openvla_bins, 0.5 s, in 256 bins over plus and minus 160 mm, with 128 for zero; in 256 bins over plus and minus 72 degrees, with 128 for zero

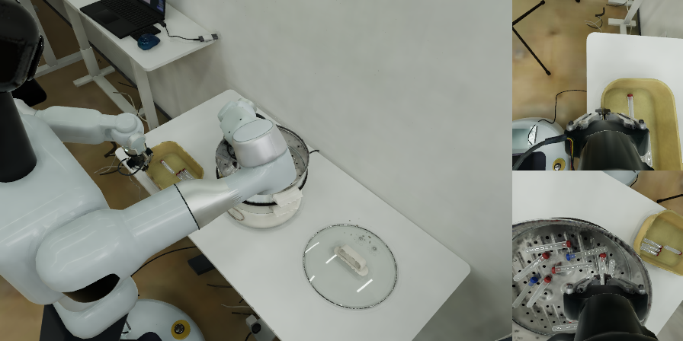R -58 -10 1323, -4 43 90, -88 -45 18, 10. L -399 1 1458, -6 40 91, 75 -59 31, 4. Camera 1153, 0 -65 -76

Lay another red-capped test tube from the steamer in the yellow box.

128 95 87 129 129 135 0 128 128 128 128 128 128 0
